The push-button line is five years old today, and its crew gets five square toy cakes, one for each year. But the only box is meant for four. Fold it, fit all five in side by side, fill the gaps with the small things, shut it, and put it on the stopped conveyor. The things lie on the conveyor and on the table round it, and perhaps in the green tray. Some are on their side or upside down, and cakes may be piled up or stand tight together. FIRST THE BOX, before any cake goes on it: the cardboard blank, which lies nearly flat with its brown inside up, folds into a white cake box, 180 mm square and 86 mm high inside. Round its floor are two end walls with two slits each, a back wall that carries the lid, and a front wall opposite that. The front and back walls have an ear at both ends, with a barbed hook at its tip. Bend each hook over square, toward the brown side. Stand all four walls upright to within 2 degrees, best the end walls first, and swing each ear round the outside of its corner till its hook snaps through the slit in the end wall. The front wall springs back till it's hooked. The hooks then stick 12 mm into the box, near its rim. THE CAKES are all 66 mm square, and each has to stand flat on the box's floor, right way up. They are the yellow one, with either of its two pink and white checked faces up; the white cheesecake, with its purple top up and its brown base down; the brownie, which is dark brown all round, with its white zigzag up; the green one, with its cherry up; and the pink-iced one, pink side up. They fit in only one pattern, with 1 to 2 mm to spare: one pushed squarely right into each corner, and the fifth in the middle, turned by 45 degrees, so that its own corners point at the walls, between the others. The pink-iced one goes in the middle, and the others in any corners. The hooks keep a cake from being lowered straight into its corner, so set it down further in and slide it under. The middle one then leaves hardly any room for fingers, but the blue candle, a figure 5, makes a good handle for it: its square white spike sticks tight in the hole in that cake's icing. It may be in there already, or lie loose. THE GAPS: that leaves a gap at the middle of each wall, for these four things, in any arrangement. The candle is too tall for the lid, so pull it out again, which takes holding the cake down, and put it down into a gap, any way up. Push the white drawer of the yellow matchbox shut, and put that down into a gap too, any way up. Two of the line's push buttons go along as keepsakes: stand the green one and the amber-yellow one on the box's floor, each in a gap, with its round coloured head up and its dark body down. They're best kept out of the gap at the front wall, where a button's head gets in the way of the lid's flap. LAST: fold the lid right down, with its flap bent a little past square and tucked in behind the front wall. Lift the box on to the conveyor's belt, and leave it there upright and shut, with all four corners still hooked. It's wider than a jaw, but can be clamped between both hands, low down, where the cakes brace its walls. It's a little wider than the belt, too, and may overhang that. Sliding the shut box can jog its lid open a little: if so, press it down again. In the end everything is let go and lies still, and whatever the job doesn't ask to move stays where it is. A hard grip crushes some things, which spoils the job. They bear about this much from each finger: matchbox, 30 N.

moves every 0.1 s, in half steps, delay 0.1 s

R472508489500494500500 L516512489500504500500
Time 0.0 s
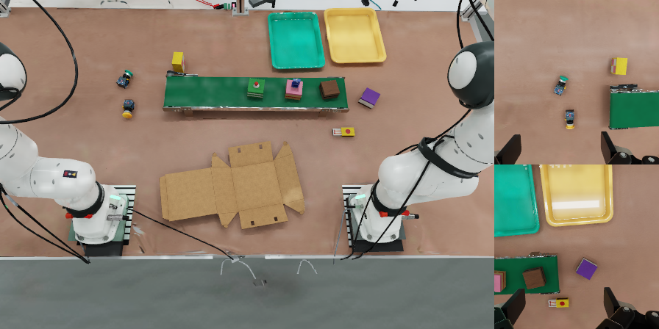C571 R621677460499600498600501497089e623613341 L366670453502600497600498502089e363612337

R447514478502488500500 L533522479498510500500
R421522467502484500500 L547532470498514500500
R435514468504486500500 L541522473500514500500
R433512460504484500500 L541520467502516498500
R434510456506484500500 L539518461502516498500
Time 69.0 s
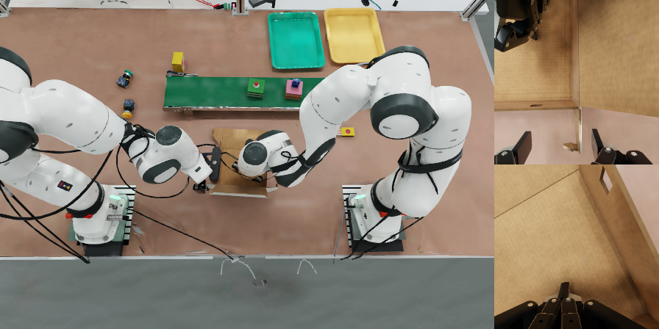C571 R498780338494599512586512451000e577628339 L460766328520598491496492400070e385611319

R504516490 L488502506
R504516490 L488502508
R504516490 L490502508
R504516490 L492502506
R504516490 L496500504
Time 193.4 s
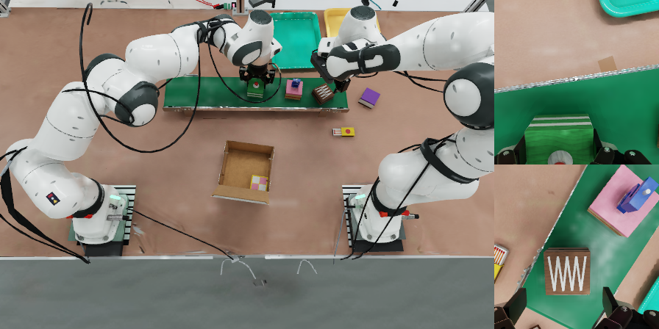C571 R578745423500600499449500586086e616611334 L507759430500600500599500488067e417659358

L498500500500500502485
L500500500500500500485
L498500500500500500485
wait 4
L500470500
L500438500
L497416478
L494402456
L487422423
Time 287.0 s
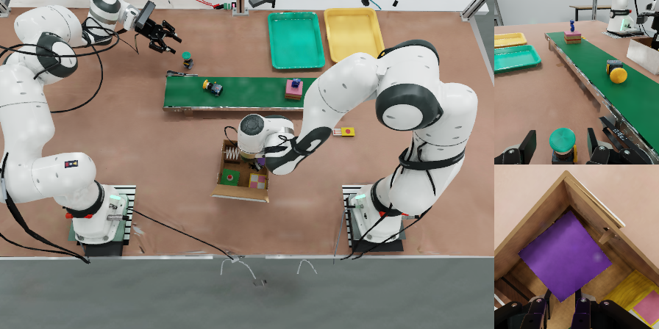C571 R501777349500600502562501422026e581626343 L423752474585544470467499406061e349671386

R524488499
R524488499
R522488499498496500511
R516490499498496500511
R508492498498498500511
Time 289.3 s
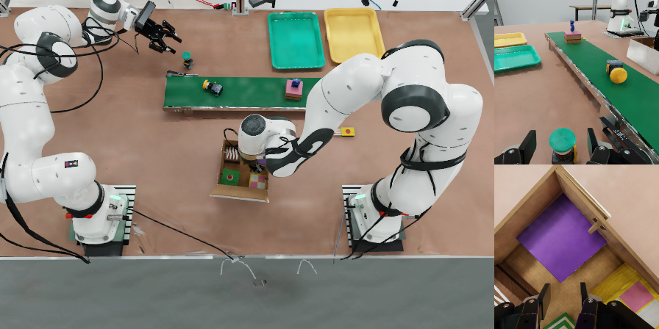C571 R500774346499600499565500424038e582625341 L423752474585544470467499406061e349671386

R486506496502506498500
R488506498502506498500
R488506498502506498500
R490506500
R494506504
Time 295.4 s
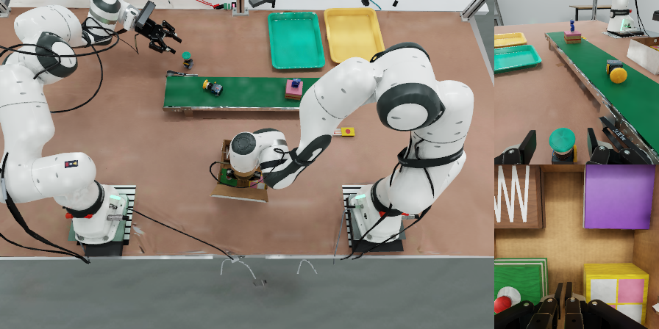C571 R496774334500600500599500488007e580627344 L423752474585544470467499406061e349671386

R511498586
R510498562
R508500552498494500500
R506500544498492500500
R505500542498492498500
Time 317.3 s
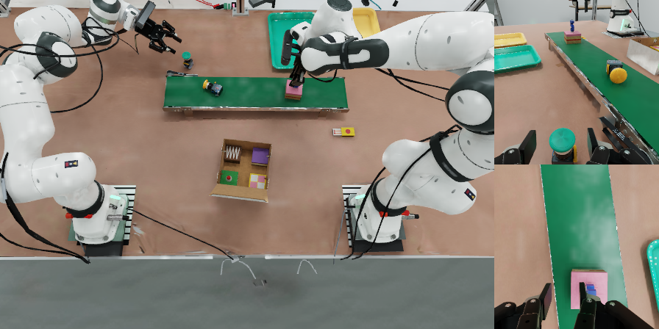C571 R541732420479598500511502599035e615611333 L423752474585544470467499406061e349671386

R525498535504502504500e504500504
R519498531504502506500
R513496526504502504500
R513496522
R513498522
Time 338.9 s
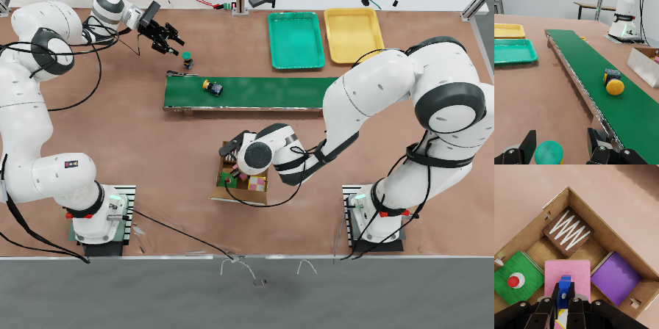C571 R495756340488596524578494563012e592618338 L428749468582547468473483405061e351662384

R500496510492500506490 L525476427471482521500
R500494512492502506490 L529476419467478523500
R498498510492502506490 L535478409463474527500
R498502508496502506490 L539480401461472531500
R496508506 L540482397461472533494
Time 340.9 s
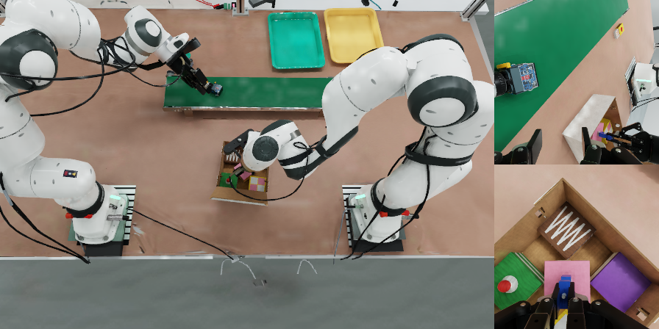C571 R496762342485597519578500563012e591620342 L461741406562567459559426468049e372622353

R494500502 L535500403471464533500
R494500500 L535500403471464533500
R496500500 L535502403473464533500
R496500500 L533502405473464533500
R496500500 L533504405473464533500
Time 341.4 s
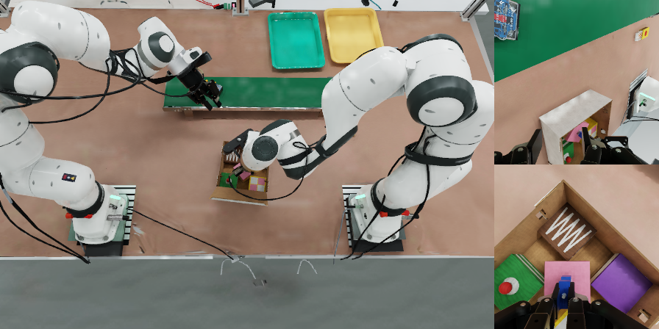C571 R496762342484597519578500563012e591620342 L469741390555571457578437496049e377618346

L533504407475462535500
L533506407475462535500
L533508407475462535500
L533510407477462533500
L533512409477462533500
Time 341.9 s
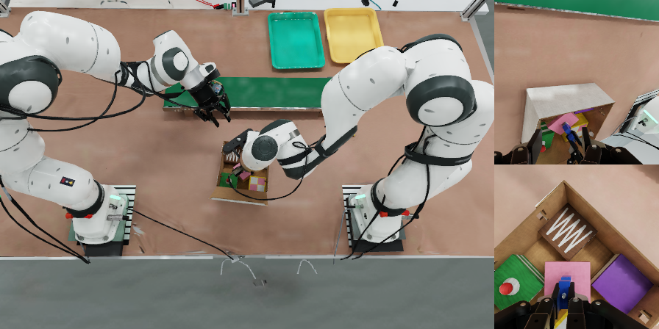C571 R495762342484597519578500563012e591620342 L478742374548575455588458523049e381617340

L531516409477462533500
L531520409477462533500
L529524415481464533500
L527526423483468529500
L522526435485472525500
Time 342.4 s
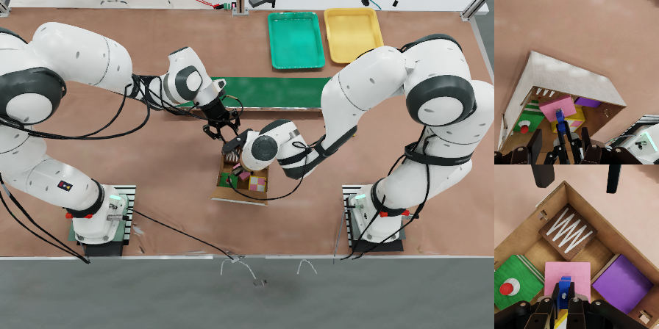C571 R495762342484597519578500563012e591620342 L486745359542578454586481547049e385617337

L512522456489480516500
L509522466492484514500
L509524470492486512500
L511524470492486512500
L511526468494488512500
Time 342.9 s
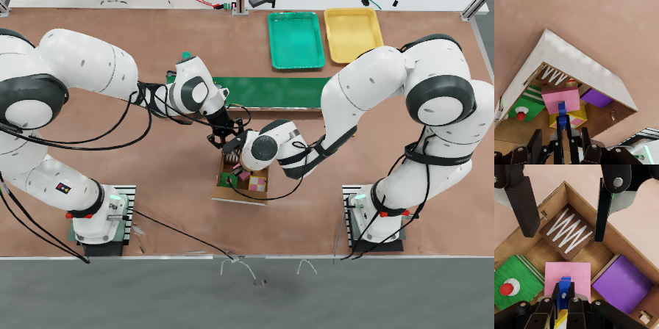C571 R495762342484597519578500563012e591620342 L488747353539579453583492556049e387617336

L511524470494488510500
L511522472494490510500
L511522474494490510500
L511522476496492508500
L511520480496494506500
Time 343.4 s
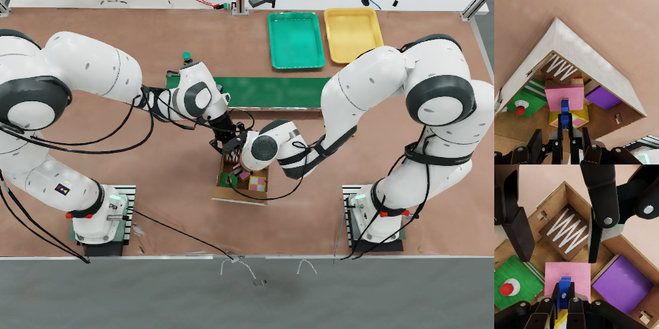C571 R495762342484597519578500563012e591620342 L490749349538579453580498561049e389617336

L509518484498496506500
L506514488
L506514492
L504512494
L504512494
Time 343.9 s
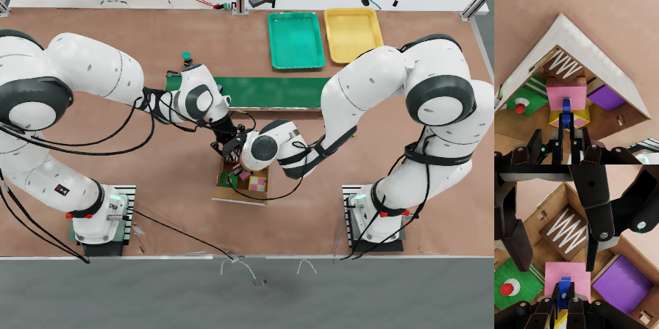C571 R495762342484597519578500563012e591620342 L491749348538580453579500562049e390618336

L504512494
L502510496
L502506500
hold
hold
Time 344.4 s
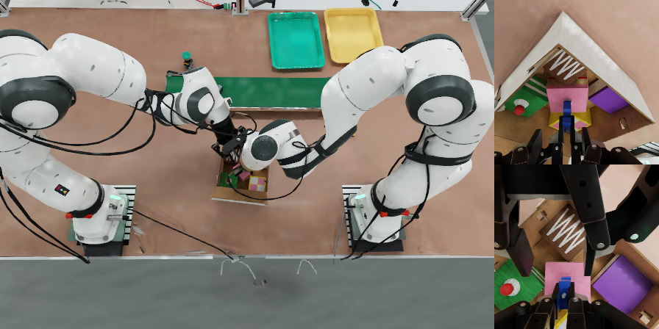C571 R495762342484597519578500563012e591620342 L491751347537580453578501562049e390619337

hold
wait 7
L502514494
L506530488
L513544482
L517556477
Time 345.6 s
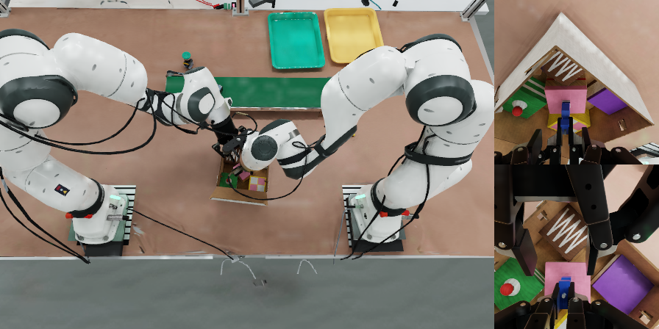C571 R495762342484597519578500563012e591620342 L492753347537580453578501562049e391620339

L521560475
L525556477
L523542483
L523536485
L518530489
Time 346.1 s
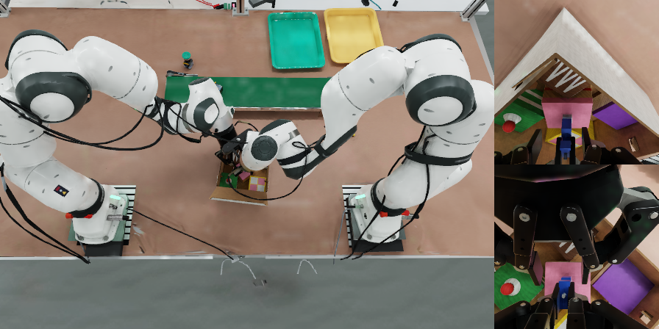C571 R495762342484597519578501563012e591620342 L494762343536580452577503563049e395624343

L516528489502502494500
L514524490502502494500
L512524490502502494500
L512522492500502494500
L512522492500502494500
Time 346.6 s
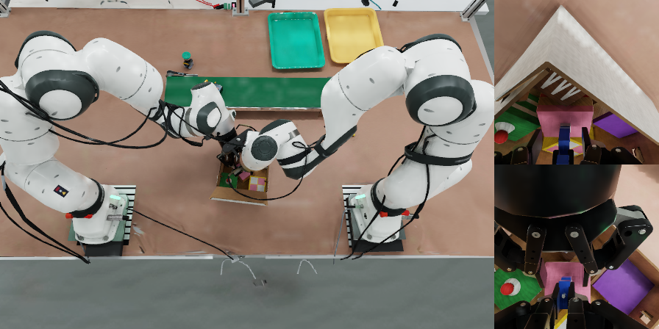C571 R495762342484597519578500563012e591620342 L494766343536580453577502563049e397627346

L512522492500502494500
L510518494
L510512494
L510508494
L510506494
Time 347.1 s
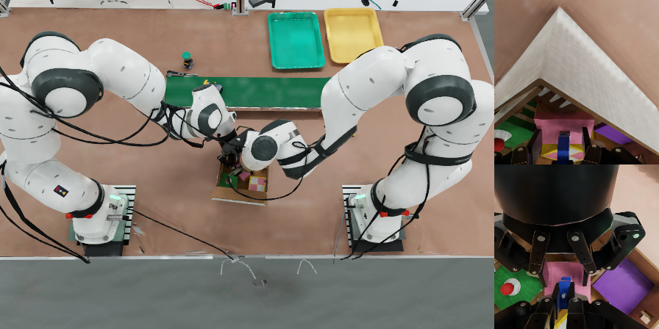C571 R495762342484597519578500563012e591620342 L495768342536580452578503563049e398628347

L508504494
L508506494
L508504494
L506504496
L502502500
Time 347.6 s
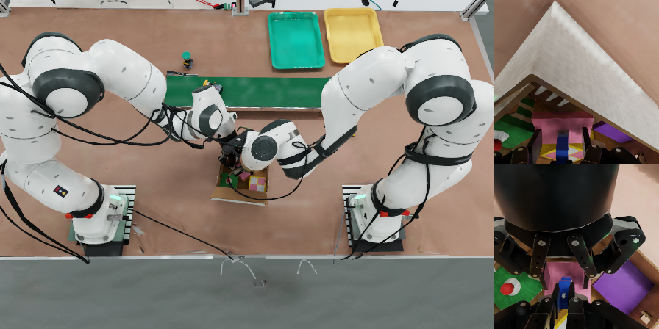C571 R495762342484597519578500563012e591620342 L496768341538579452578501562049e399628347

L500502502
L498502504
L498502504
L498502502
L498502502
L498502502
L496502502
L496502502
L496502502
R502492500 L496502502
R502486500 L496502502
R502478500 L496502502
R500470500 L496502502
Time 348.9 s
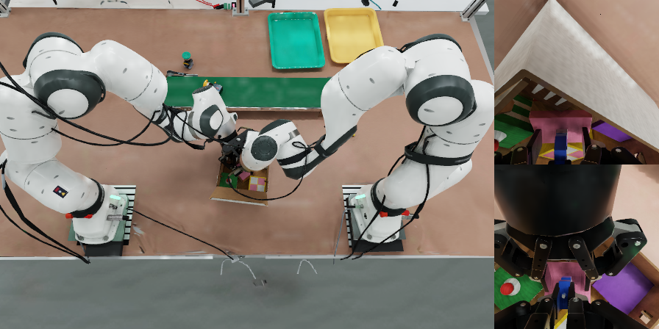C571 R495761342484597519578500563012e591620342 L496768342538579452578500563049e399629347

R500464500 L496502500
R500460502 L496502500
R500446502 L496502498
R500434502 L496502498
R500440502 L496502498
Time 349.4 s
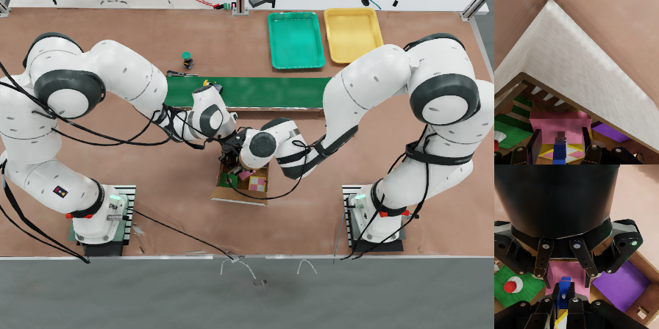C571 R495757342486597517578501562012e593619341 L496768342538579452578500563049e399629347

R500454502 L496502498
R506472504
R510484508
R510488510
R508486510 L496502498
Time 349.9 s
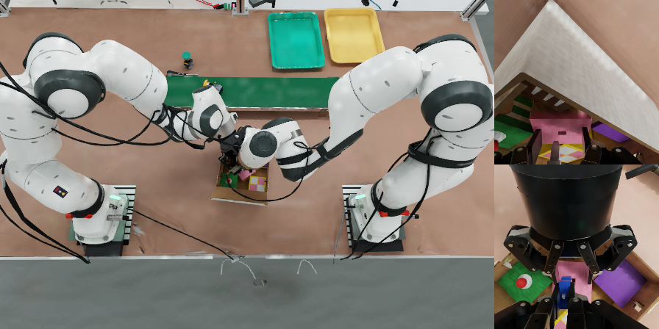C571 R494754341485597518578501563012e595617338 L496768342538579452578500563049e399629347

R506486510
R504488506
R502492502
R500496498
hold
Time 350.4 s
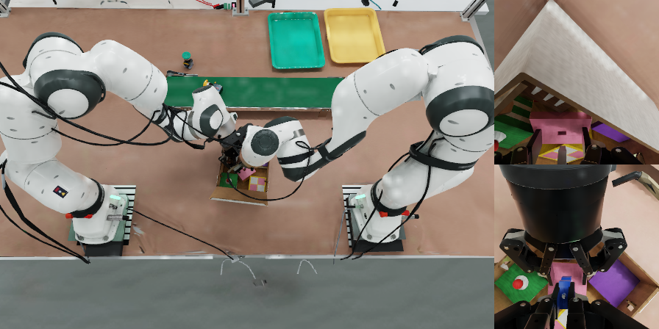C571 R496752342484597520578500562012e597615335 L496768342538579452578500563049e399629347

hold
R498502498
R498502498
R498502498
R498504498
R498504498
R498504498
R498504498
R498498498 L496496500
R498492498 L496492500
R498492498 L494486502
R498492500 L494480502
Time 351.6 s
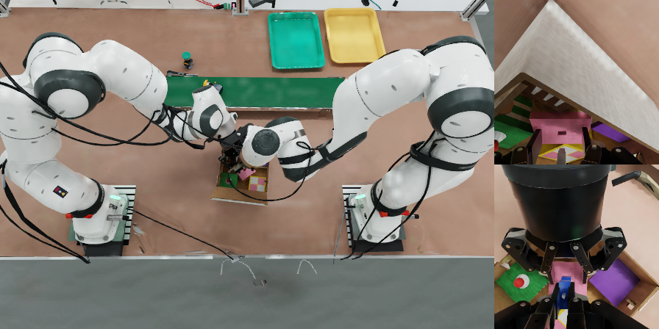C571 R495751342484597519578501563012e597615335 L496768342538579452578500563049e399628347

R498494504 L488462510
R498494504 L483442515
R498494504 L477420523
R498494504 L477400523
R498494504 L473388523
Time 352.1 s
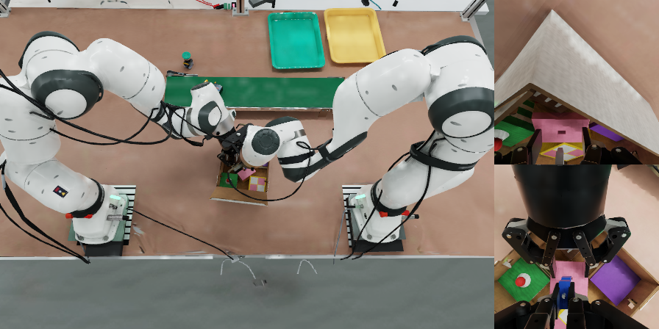C571 R495751342484597518578501563012e597615335 L495764345538579452578500563049e397626345

R498494504 L471386521
R498494504 L459392523
R498494504 L451396526502500506500
R500496504 L433410532502500506500
R500496502 L419420537502500508500
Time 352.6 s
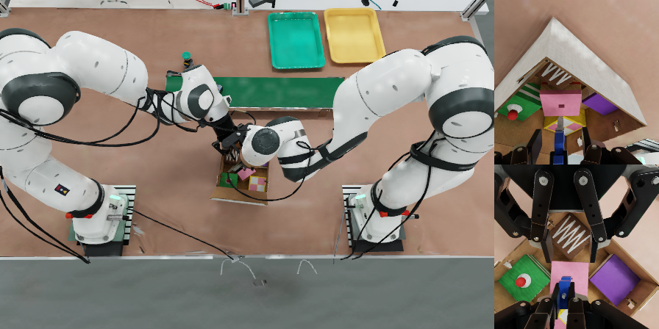C571 R495751342484597519578501563012e597615334 L490750351540578452578498562049e389619338

L411432537502500508500
R500502494496510498490 L407438539502500508500
R500504488490520496490 L407440537504502506500
R501506484488528496490 L409442537504502504500
R497506480486532496490 L407442535504504504500
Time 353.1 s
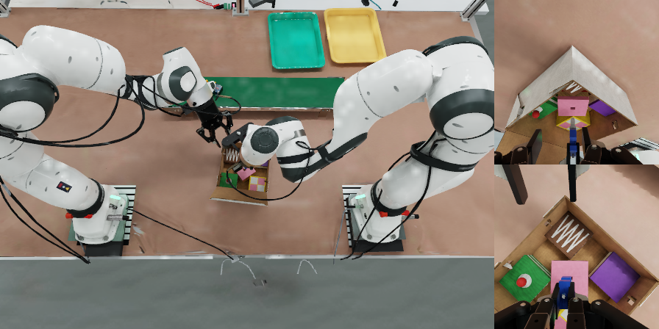C571 R496750341486598517582502558012e597615334 L476742360540578452577500564049e382614332

R495508476486536496490 L407442535504504504500
R495512474484536495490 L407442535504504504500
R493514470482536495490 L409444535506504506500
R491518468482534495490 L415446531506504506500
R491518470484532495490 L423450525504504506500
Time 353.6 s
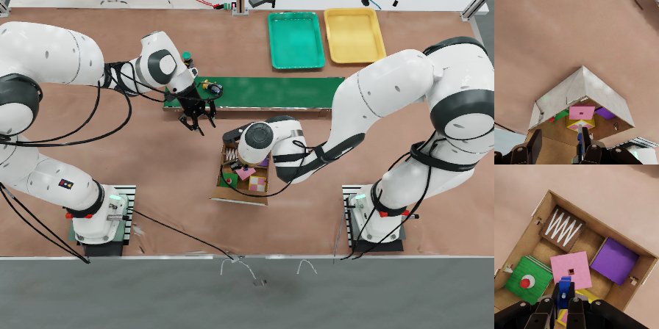C571 R496750339491599512591503541012e597615334 L461736369540578452577500564049e376611327

R491518470484528495490 L433456520504504506500
R491518474488522496490 L448464510504504506500
R491518470484530493490 L464470503504504506500
R491518464480540493490 L476474495504504506500
R489520462478546493490 L482476491504504506500
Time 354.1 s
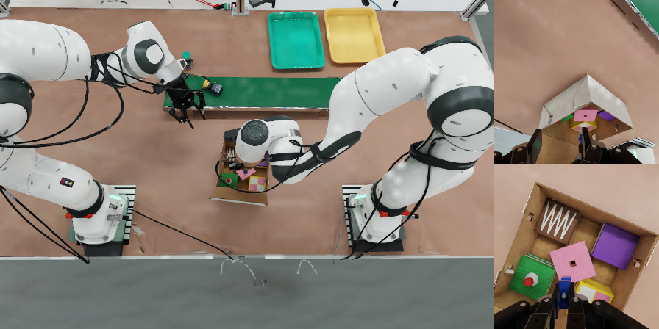C571 R496750336494600507597504525012e596616336 L454733373540578452577499564049e374610325

R489520464478544493490 L482476491504504506500
R489520468480540493490 L482476491504504506500
R491520468480538493490 L482476491504504506500
R491522468480538493490 L486478494504502504500
R491522468480538491490 L490484496
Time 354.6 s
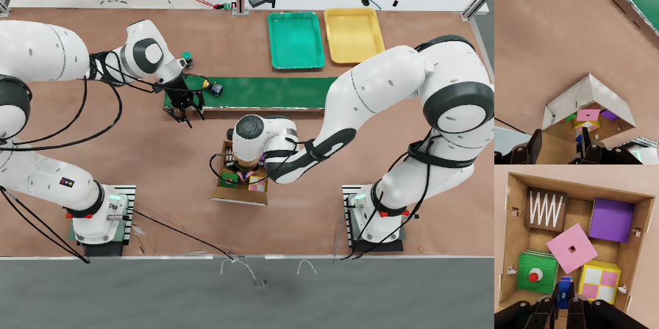C571 R496751332496600498600504501012e595617338 L453731372538579452579499562049e373609323

R493520476486528494490 L494494496
R493518482490518494490
R494518486492510496490 L502504500
R494516488494508496490 L504504502
R494516488494508496490 L504504504
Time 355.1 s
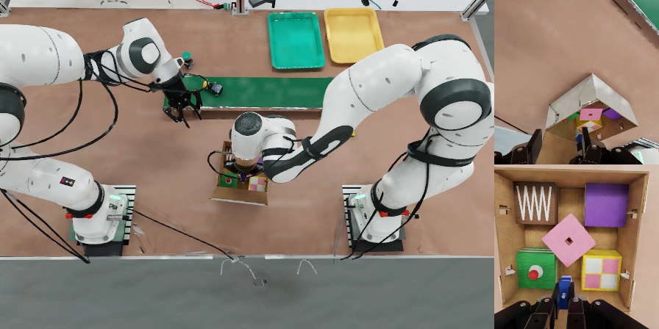C571 R495751330497600494600503492012e594618339 L451730371537580453578500562049e373609320

R494516490496508496490 L504504504
R494514490496506496490 L506504504
R496512494 L506504504
R496506498 L506504504
R498502504 L506504504
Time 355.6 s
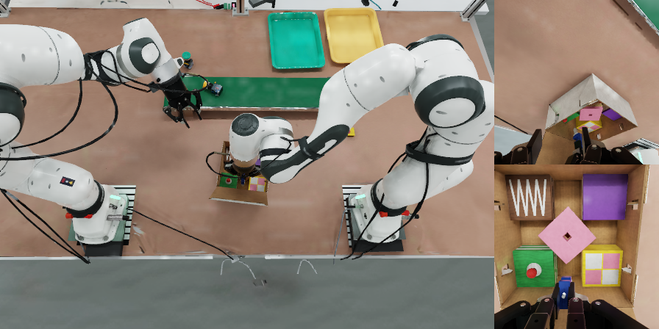C571 R495754328499600491599500489012e592619341 L451730371538580453578500562049e373609320

R500500506 L506504504
R502498506 L506504504
R502498504 L506504504
R502498504 L506502504
R502498504 L504502504
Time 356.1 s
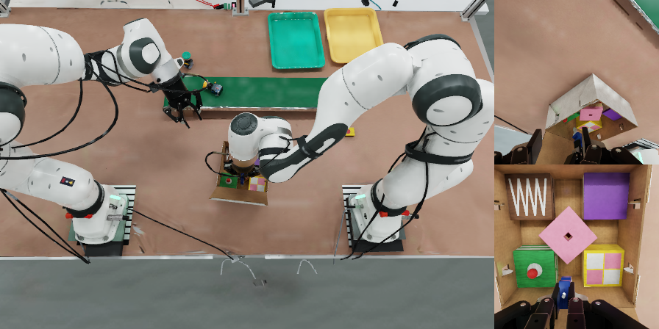C571 R494754329499600491599500489012e592620342 L452730371538580453578500562049e373609320

R504498502 L504500504
R504498502
hold
hold
hold
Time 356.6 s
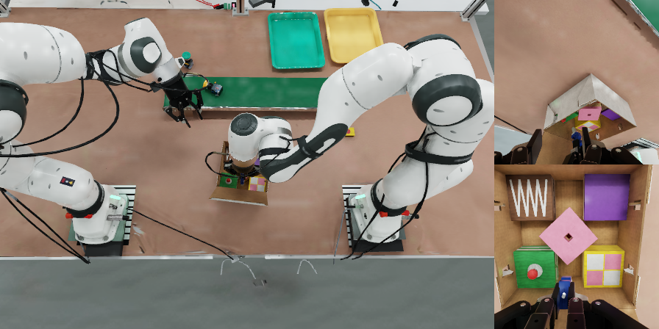C571 R494754329499600491599500489012e592620342 L452730372538580453578500562049e373609321

hold
R504506498
R506514494
R506520492
R508528488
R504534488
R500538488
R498544488
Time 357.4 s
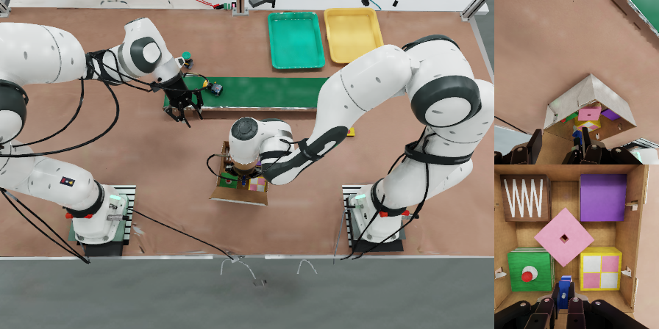C571 R496756328500600494599500489012e591620342 L452730372538580453578500562049e373609321

R496548488494498504490
R494540488494498502490
R494538486494500502490
R492536486494500502490
R490534488494500504490
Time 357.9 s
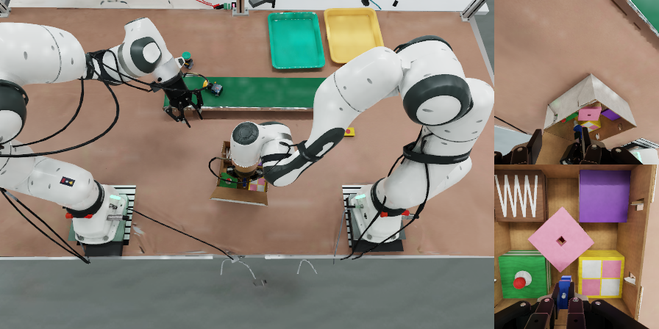C571 R497761328500600494599499490012e589622343 L452730372538580453578500562049e373609321

R490534488494500504490
R492534488494502502490
R492534488494502502490
R492532488494500502490
R490526488494500502490
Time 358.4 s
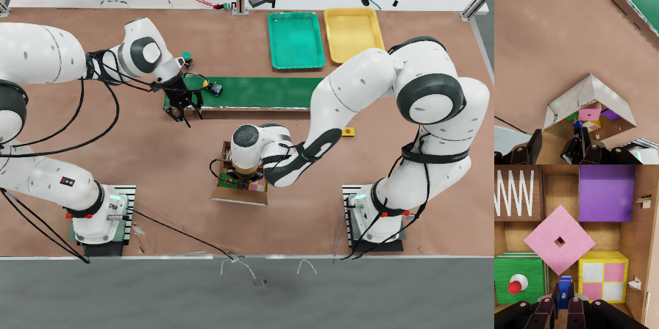C571 R497765328500600494599500490012e587623344 L452730372538580453578500562049e373609321

R490520490494500502490
R490516490
R488514492
R488514492
R490514492
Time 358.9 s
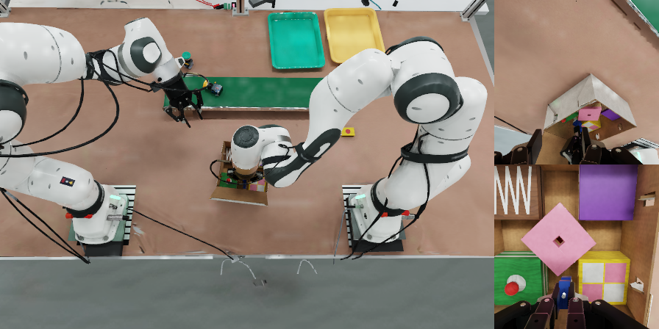C571 R497766327499600493599500490012e586624345 L452730372538580453578500562049e373609321

R492510494
R494506496
R496500500
hold
hold
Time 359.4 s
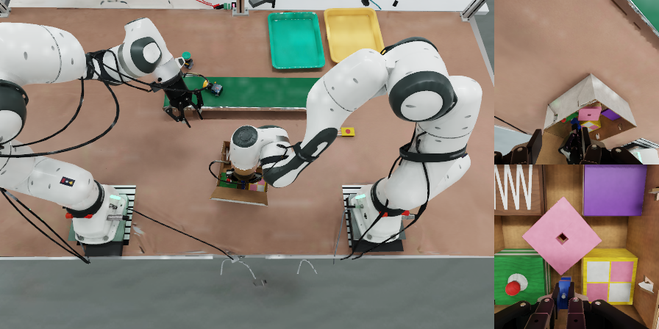C571 R495767326499600491599500490012e585626347 L452730372538580453578500562049e373609321

hold
hold
R502498500502500500514
R502498500502500500512
R502498502502500500512
hold
